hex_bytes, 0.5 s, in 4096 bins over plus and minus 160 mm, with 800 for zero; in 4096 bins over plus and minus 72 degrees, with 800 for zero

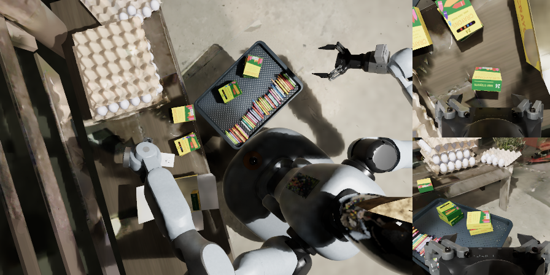R 426 1067 353, -79 57 20, 26 2 97, 102. L -233 1084 -12, -20 98 3, -12 0 -99, 87. Camera 1242, 0 100 5, 100 0 0

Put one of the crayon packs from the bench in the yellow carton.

8008008008008008000008157F28177E57ED83828A
